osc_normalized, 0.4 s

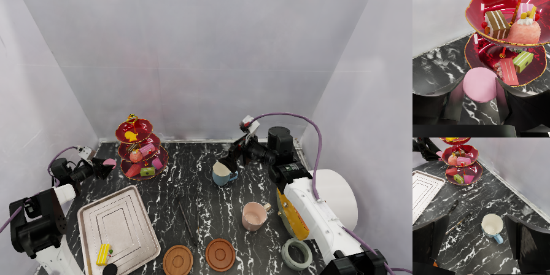R 424 -114 311, 60 77 -22, 79 -62 -1, 94. L 521 411 107, 81 -56 -16, -57 -82 1, 45. Camera -52 -33 857, 70 0 -71, 0 -100 0

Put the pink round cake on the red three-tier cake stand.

[0.000, 0.000, 0.000, 0.000, 0.000, 0.000, -0.99, 0.290, -0.117, -0.088, 0.018, -0.055, -0.187, 1.00]
